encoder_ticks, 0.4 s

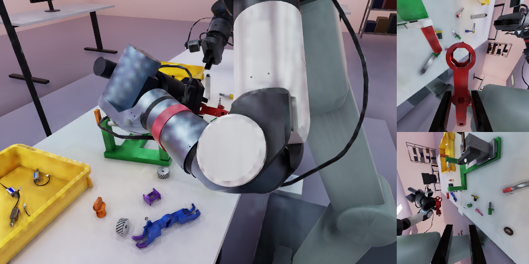R joints -26 -91 40 -105 -154 52 -114, 257 -215 221, -1 85 -53, 0 -53 -85, 25. L joints -1 46 4 -131 99 87 70, 141 123 223, -23 -81 -54, -5 -55 83, 32. Camera -87 676 538, 33 -77 -54, -92 -39 -1
1757,1013,2499,859,294,2635,755,25,2039,2568,2089,560,3174,3034,2839,32

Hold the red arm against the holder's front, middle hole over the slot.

1704,1162,2526,972,273,2816,752,30,1919,2422,1967,710,3201,2984,2860,0
